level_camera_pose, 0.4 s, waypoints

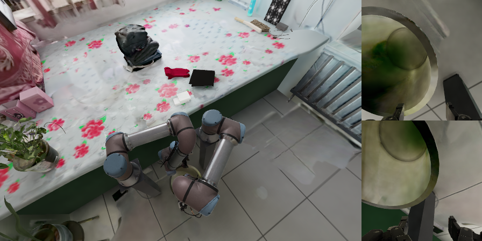R -126 1421 144, -60 77 23, -18 15 -97, 63. L -54 1412 420, 29 93 -20, 17 15 97, 64. Camera 1016, -7 84 53, 100 8 0
R469855286440577523482515403063 L487853355529593480517515597064

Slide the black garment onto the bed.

R469850285440577523482515403063 L487848355530593480517515597063
